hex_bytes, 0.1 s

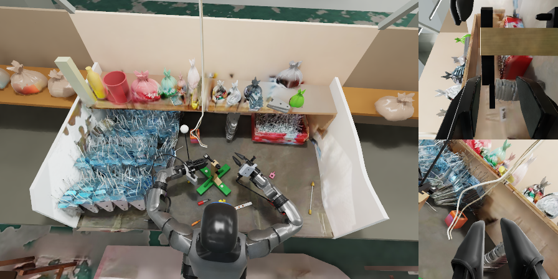R 124 872 499, -71 -10 70, 57 -66 49, 16. L -13 933 495, 93 1 37, -1 100 0, 35. Camera 1120, 0 83 56, 100 -1 0

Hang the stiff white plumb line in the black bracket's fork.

72D8346F4788758895D037FE7FB7E4800800800916
